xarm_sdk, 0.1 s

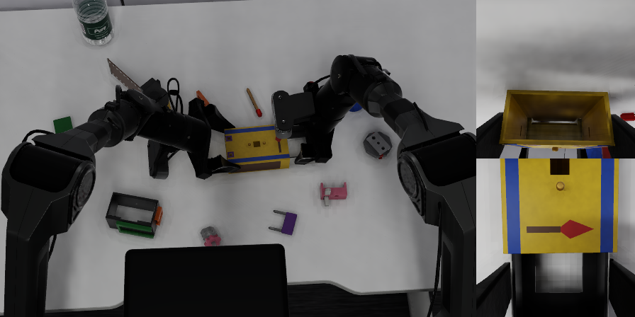R 389 -119 32, -1 33 -94, 100 5 1, 68. L 383 4 29, 5 -71 -71, 100 7 0, 72. Camera -193 17 1144, 45 -2 -89, -5 -100 0
right.set_servo_cartesian([389.3, -119.1, 32.0, 179.7, -19.4, 92.9])
right.set_gripper_position(581)
left.set_servo_cartesian([382.7, 4.5, 28.6, 179.8, 45.1, 93.7])
left.set_gripper_position(612)

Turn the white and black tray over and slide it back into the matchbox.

right.set_servo_cartesian([389.1, -119.6, 34.1, 179.8, -19.4, 92.9])
right.set_gripper_position(683)
left.set_servo_cartesian([382.7, 4.5, 28.6, 179.8, 45.1, 93.6])
left.set_gripper_position(508)
